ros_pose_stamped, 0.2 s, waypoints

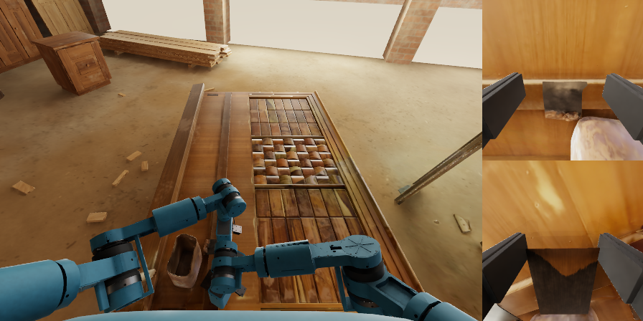R 328 37 54, 1 0 -100, -88 48 -1, 61. L 492 53 88, -1 -1 -100, -100 1 1, 72. Base. Camera 60 1 891, 74 0 -68, 0 -100 1
right_pose: {position: {x: 0.3280, y: 0.0368, z: 0.0537}, orientation: {x: -0.510, y: 0.860, z: -0.001, w: 0.003}}
right_gripper: {position: 0.0611}
left_pose: {position: {x: 0.4916, y: 0.0528, z: 0.0883}, orientation: {x: 0.705, y: -0.709, z: 0.000, w: 0.005}}
left_gripper: {position: 0.0720}
base: {forward: 0.0000, left: 0.0000, turn_left: 0.000}

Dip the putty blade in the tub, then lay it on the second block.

right_pose: {position: {x: 0.3227, y: 0.0338, z: 0.0583}, orientation: {x: -0.511, y: 0.860, z: -0.001, w: 0.001}}
right_gripper: {position: 0.0494}
left_pose: {position: {x: 0.4916, y: 0.0528, z: 0.0881}, orientation: {x: 0.705, y: -0.709, z: 0.000, w: 0.006}}
base: {forward: -0.0001, left: 0.0001, turn_left: 0.000}
